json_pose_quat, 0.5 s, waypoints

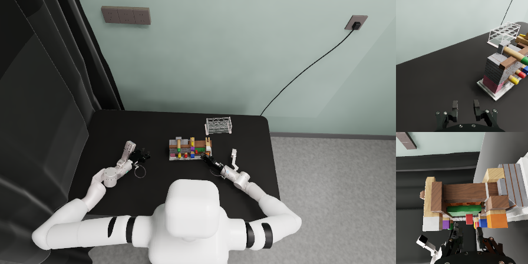R 466 -54 90, 55 83 0, 0 0 -100, 24. L 455 274 141, 78 -46 -42, -50 -87 0, 28. Camera -137 -11 1309, 53 0 -85, 3 -100 3
{"right": {"position": [0.466, -0.054, 0.090], "rotation": [0.677, -0.677, 0.204, -0.204], "gripper": 0.024}, "left": {"position": [0.455, 0.274, 0.141], "rotation": [0.141, 0.814, -0.218, 0.520], "gripper": 0.028}}

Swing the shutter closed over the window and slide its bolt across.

{"right": {"position": [0.453, -0.073, 0.095], "rotation": [0.678, -0.676, 0.204, -0.204]}, "left": {"position": [0.455, 0.273, 0.141], "gripper": 0.029}}
